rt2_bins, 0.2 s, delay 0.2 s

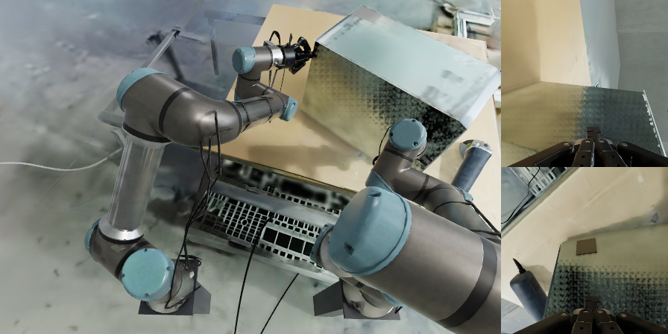R 394 -469 173, 36 -53 -77, 83 56 0, 0. L 747 -155 267, 50 -80 -32, 24 -22 94, 0. Camera -119 48 933, 51 1 -86, 2 -100 0

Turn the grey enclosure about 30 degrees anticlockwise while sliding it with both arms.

0 128 129 128 128 128 128 255 128 129 128 128 128 128 255
